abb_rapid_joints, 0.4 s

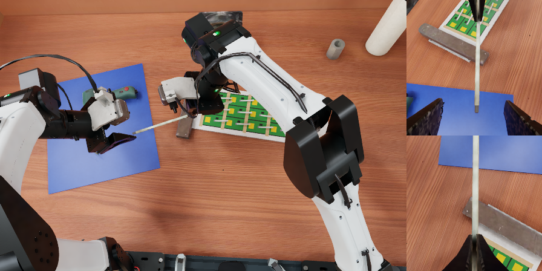R joints 37 136 124 -70 -27 -72, 353 102 108, -17 43 -88, 94 35 -1, 5. L joints 21 91 61 -57 44 92, 301 242 140, 30 -63 -72, -94 -34 -9, 59. Camera 40 9 748, 37 9 -93, 5 -100 -8
T_ROB_R: MoveAbsJ [36.7,136.1,124.5,-70.5,-26.9,-72.4], vmax, fine, tool0;
T_ROB_R: g_MoveTo 5.5;
T_ROB_L: MoveAbsJ [20.9,90.9,60.9,-56.6,44.1,91.9], vmax, fine, tool0;
T_ROB_L: g_MoveTo 59.0;

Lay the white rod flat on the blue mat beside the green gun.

T_ROB_R: g_MoveTo 0.0;
T_ROB_L: MoveAbsJ [18.5,94.8,58.0,-51.8,45.2,87.8], vmax, fine, tool0;
T_ROB_L: g_MoveTo 60.4;
